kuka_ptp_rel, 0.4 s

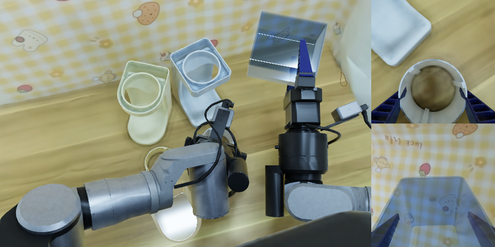R joints -19 -53 59 -116 72 87 100, 440 -302 286, 90 -38 24, 17 -20 -96, 96. L joints -73 14 -86 -83 32 59 21, 380 -132 36, 45 -32 -83, -57 -82 0, 80. Camera 155 24 867, 34 -11 -93, -31 -95 0

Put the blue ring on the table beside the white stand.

R: PTP_REL {A1 -0.02, A2 0.00, A3 -0.12, A4 0.05, A5 0.01, A6 0.01, A7 -0.03}
R: GRIP(78.3)
L: PTP_REL {A1 -0.28, A2 0.47, A3 0.14, A4 -1.31, A5 0.14, A6 0.86, A7 -0.25}
L: GRIP(103.4)
